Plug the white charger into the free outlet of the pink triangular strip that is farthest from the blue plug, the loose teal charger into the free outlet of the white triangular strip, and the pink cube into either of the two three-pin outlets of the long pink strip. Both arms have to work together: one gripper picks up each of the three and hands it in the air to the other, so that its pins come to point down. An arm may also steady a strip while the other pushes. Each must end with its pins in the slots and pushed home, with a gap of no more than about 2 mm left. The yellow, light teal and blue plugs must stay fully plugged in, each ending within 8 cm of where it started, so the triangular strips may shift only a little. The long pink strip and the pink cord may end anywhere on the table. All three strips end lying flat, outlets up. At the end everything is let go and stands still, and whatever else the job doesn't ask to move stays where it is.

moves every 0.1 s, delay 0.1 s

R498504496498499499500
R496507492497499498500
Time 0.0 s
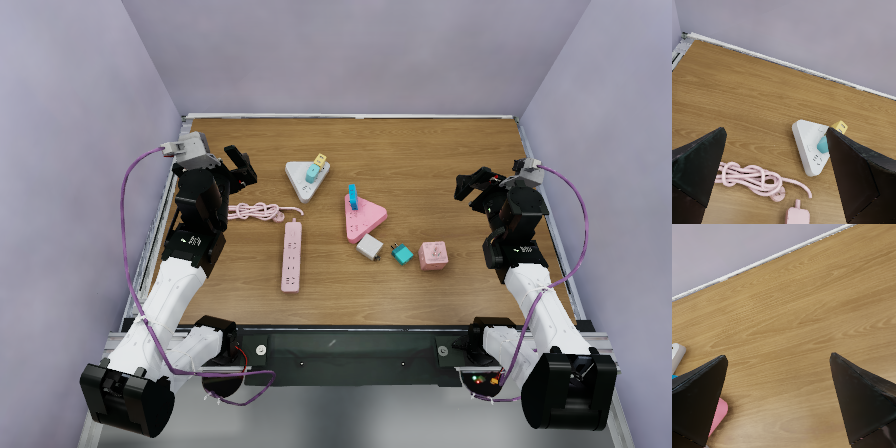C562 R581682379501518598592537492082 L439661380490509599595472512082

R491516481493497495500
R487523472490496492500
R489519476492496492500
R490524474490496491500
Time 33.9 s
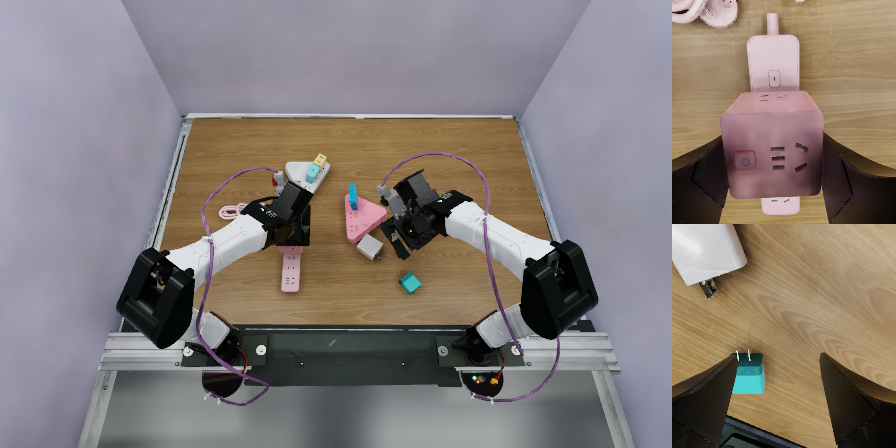C562 R543719352480595526580500559066 L468720359502586551600499497060

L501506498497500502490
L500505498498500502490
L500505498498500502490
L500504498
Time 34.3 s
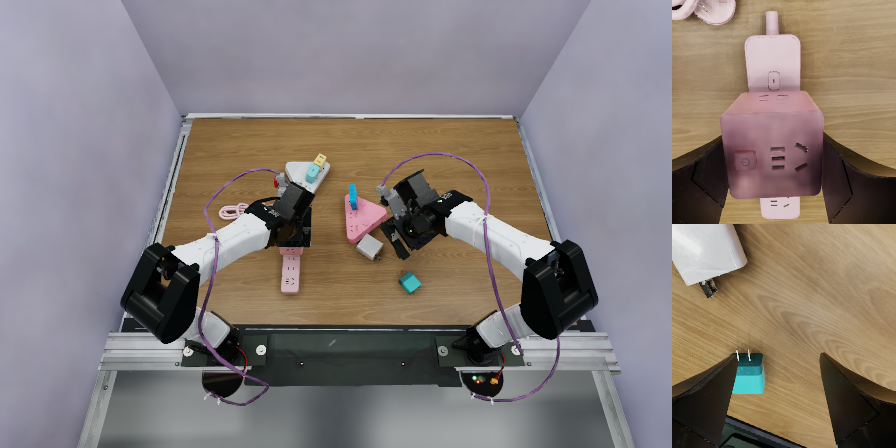C562 R543719352480595526580500559066 L468722359501587550600501497060

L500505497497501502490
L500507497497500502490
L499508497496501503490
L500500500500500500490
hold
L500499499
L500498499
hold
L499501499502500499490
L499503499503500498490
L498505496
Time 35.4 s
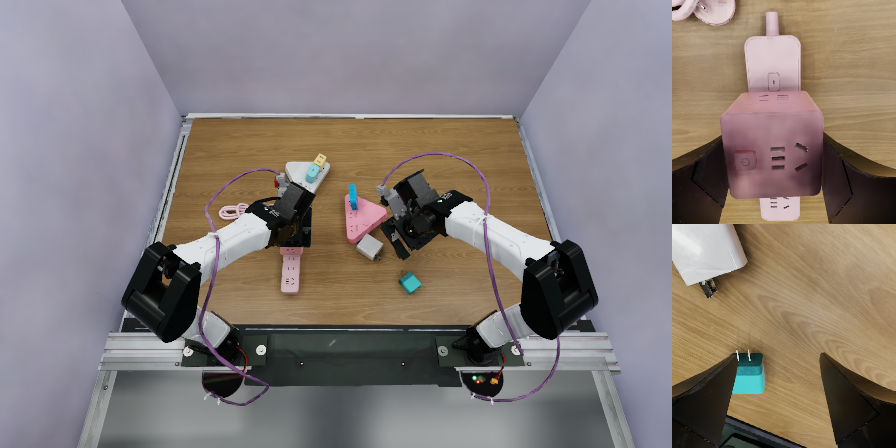C562 R543719352480595526580500559066 L468722359501587550600501497060

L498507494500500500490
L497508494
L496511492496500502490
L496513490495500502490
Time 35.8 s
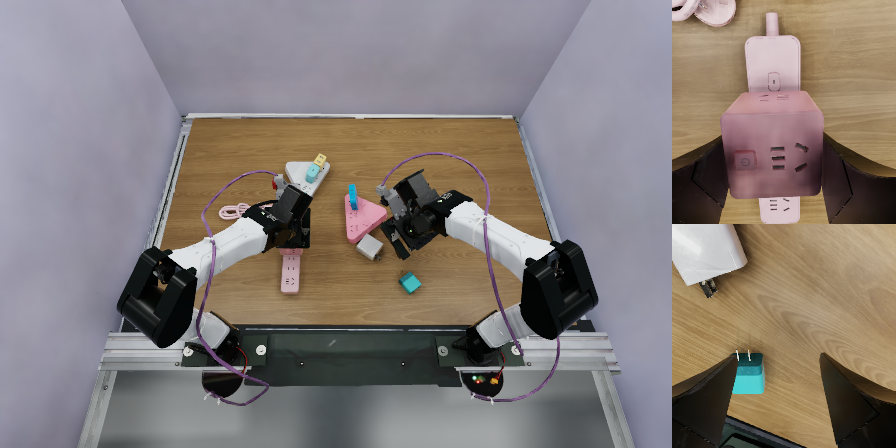C562 R543719352480595526580500559066 L468722359502585552600499497060

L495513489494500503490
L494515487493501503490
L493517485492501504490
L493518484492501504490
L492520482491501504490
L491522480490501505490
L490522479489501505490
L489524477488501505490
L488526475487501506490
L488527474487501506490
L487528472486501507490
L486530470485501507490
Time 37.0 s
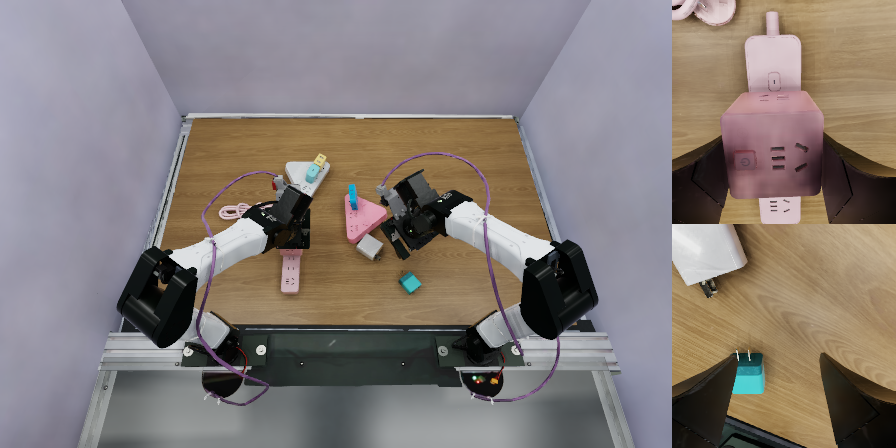C562 R543719352480595526580500559066 L468723359502585552600499498060

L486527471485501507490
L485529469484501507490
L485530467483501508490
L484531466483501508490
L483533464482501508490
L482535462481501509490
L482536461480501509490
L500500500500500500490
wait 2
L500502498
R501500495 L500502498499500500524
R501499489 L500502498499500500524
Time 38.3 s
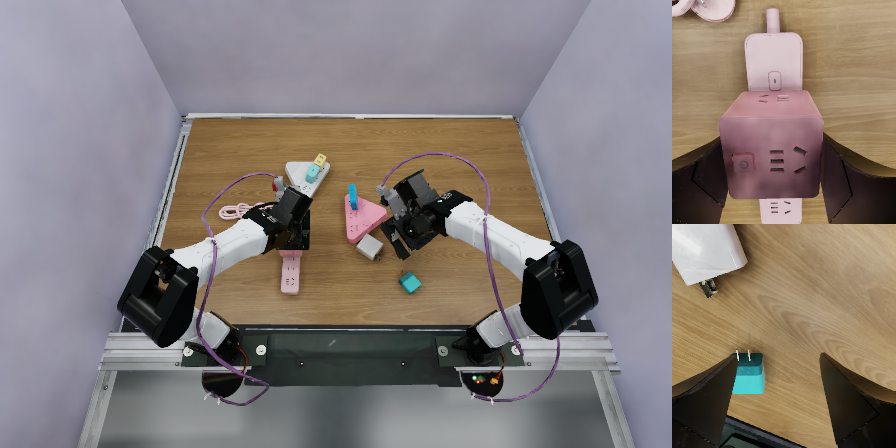C562 R543719352480595526580500559066 L468723359502586552600499498060

R503499476 L500497498499500500522
R505497466 L500492497
R507500459 L499482495
R508504456499503500500 L499472493
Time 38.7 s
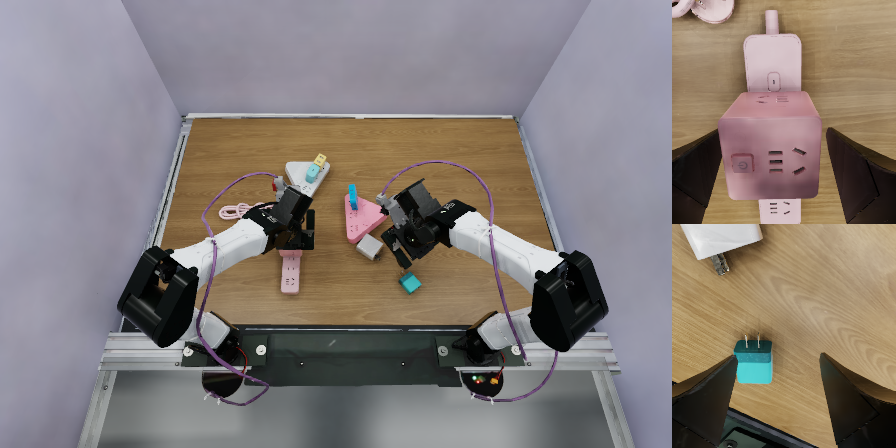C562 R543719344479594526578500562066 L468723359502586552600499498082

R507514466499504499500 L500458491
R505521476498505498500 L500451489
R503520488498506498500 L499457488
R498519500500505500500 L497464484
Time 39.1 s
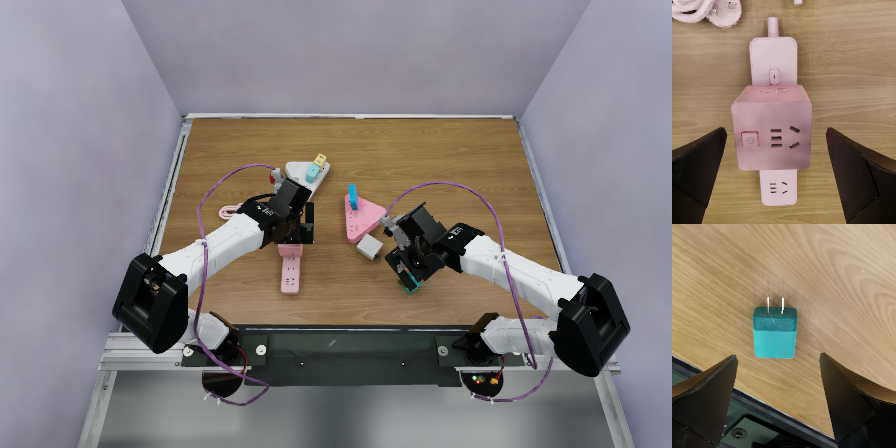C562 R545722333480595524578500563066 L469714359503585553600497498082

R494517507501505501500 L496473483497501503500
R494518509501504501500 L495475483497500503500
R495518508501503500500 L495475486
R496513507501503500500 L495478488
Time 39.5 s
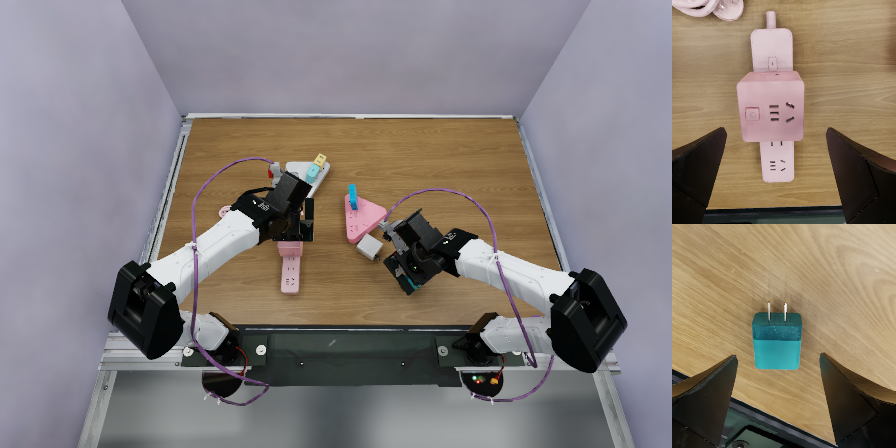C562 R545727332480595524579501562066 L469707357503586551600498497082

R496511507501503501500 L495481490
R496510507501503501500 L496483491
R496512506500503500500 L497482492
R497513505 L497481492
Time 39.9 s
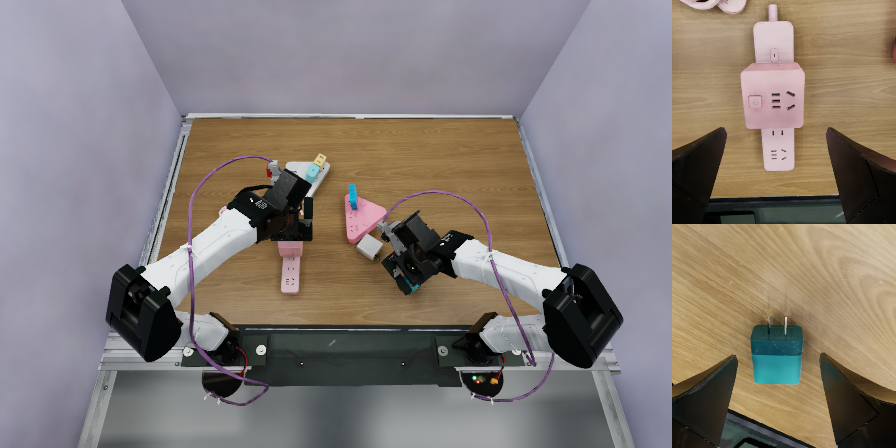C562 R544730333480595525579500561066 L468704355503586550600498498082

R497512505 L497483493
R498511505 L496486494
R498508505 L496488495
R499506504 L496488496
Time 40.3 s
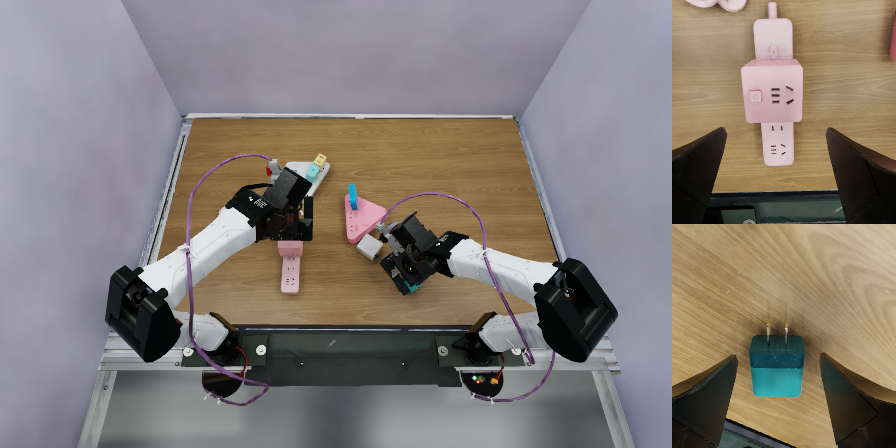C562 R543732334480595525579500561066 L469702354503587550600498498082

R500505503 L497488496
R500505502 L497488496
R501505502 L497488496
R501505502 L497488496
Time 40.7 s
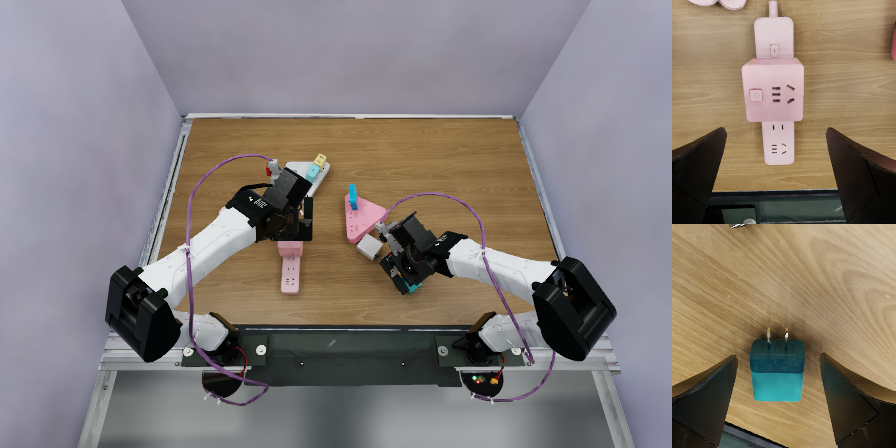C562 R543733335480595526579500561066 L468702354503587550600498498082

R501504502 L497488497
R501504502 L497489497
R501504502 L498493498
R501504502 L498498498
